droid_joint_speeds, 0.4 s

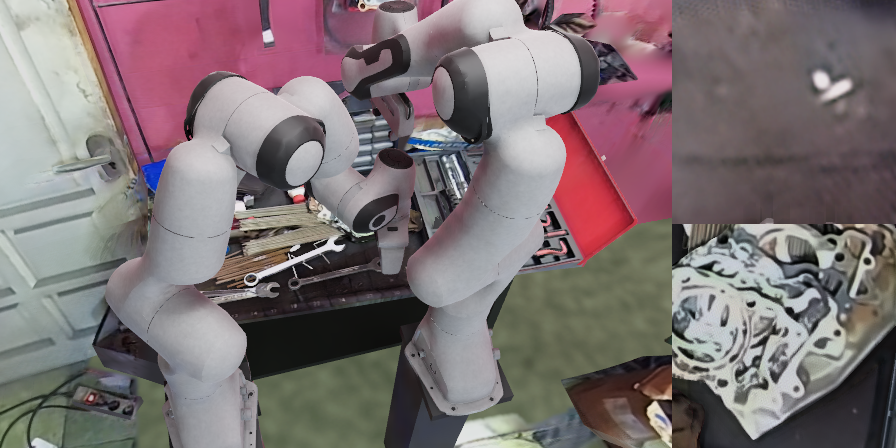R joints 18 -7 -17 -143 0 133 -50, 448 -234 245, -6 4 -100, 99 12 -5, 75. L joints -52 26 -7 -135 4 156 82, 239 -179 55, -6 5 -100, -98 18 6, 50. Camera -516 121 1202, 59 -15 -79, -25 -97 0

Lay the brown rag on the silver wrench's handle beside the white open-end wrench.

[-0.03, -0.01, -0.03, -0.16, -0.03, 0.15, -0.04, 0.00, 0.12, -0.18, -0.03, -0.16, -0.02, -0.01, 0.09, 0.34]
